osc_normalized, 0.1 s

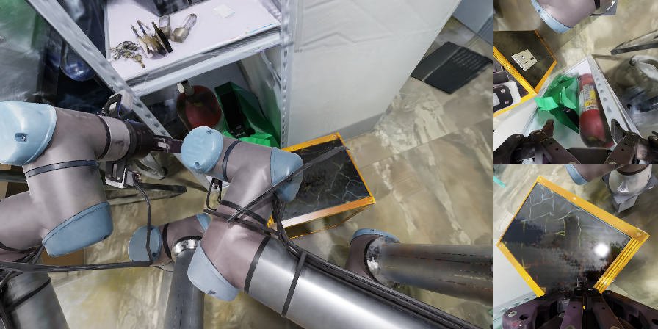R 261 -10 465, 23 -25 -94, -87 39 -31, 0. L 262 230 606, 49 -2 -87, 3 100 -1, 88. Camera 58 -90 1048, 37 23 -90, 26 -96 -14

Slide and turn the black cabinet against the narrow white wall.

[-0.066, 0.036, -0.017, -0.020, -0.010, 0.101, 1.00, 0.000, 0.000, 0.000, 0.000, 0.000, 0.000, -1.00]
